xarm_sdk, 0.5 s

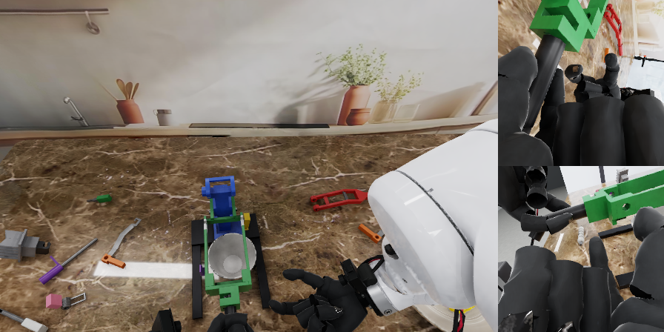R 349 -69 101, 51 86 3, 71 -43 56, 40, tips -3 -122 203, 10 -170 194, -25 -133 94, -8 -135 88, 8 -125 80. L 292 16 96, 51 0 -86, 14 -99 8, 18, tips -4 135 197, 4 157 187, -23 131 94, -13 128 84, 4 124 76. Camera 160 -10 625, 69 0 -73, 0 -100 0
right.set_servo_cartesian([348.9, -69.5, 101.0, 87.3, -55.9, 151.6])
right.set_gripper_position(340)
right.move_thumb(-2.8, -122.2, 202.8)
right.move_index(10.4, -169.9, 194.5)
right.move_middle(-25.5, -133.3, 93.9)
right.move_ring(-7.9, -135.4, 87.9)
right.move_little(8.2, -124.8, 79.8)
left.set_servo_cartesian([291.5, 16.0, 95.7, 174.7, -30.2, 10.9])
left.set_gripper_position(156)
left.move_thumb(-3.9, 135.4, 197.3)
left.move_index(4.2, 156.7, 187.0)
left.move_middle(-22.7, 130.7, 94.1)
left.move_ring(-13.1, 128.4, 84.4)
left.move_little(4.4, 123.6, 75.9)

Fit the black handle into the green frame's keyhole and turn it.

right.set_gripper_position(364)
right.move_thumb(-2.4, -122.5, 202.6)
right.move_index(10.7, -169.5, 194.2)
right.move_little(8.3, -124.7, 79.9)
left.set_servo_cartesian([291.6, 15.5, 96.7, 196.8, -29.5, 0.1])
left.set_gripper_position(0)
left.move_thumb(-4.2, 135.6, 197.3)
left.move_index(4.1, 156.9, 187.1)
